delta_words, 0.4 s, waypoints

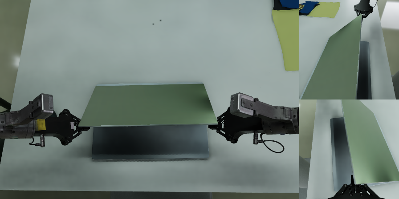R 141 711 177, -77 63 11, 14 1 99, 0. L -200 715 177, 76 63 13, 18 -2 -98, 0. Camera 864, -4 94 34, 100 4 0

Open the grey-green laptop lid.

R up 21 away 22 tipaway 1 cw 2 tipleft 3 L left 1 up 22 away 20 tipaway 1 ccw 2 tipright 3
